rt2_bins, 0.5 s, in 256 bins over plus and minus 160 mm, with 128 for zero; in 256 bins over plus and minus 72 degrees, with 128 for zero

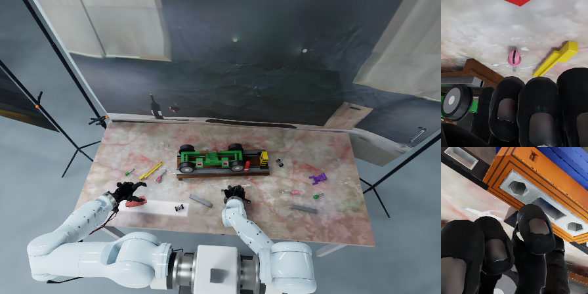R 395 -53 19, 9 24 -97, -93 36 0, 51, tips -44 -109 201, -17 -172 196, -7 -127 125, 12 -123 117, 18 -112 91. L 356 410 103, 4 -71 -71, 100 5 1, 62, tips -33 110 216, -8 178 210, 4 121 123, 13 120 110, 28 119 94. Camera -91 -23 1274, 54 3 -84, 5 -100 0

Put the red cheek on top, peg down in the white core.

0 128 128 128 128 128 128 112 128 128 128 128 128 128 128 128 128 128 128 128 128 128 128 120 168 108 128 128 140 73 128 128 128 128 128 128 128 128 128 128 128 128 128 128 128
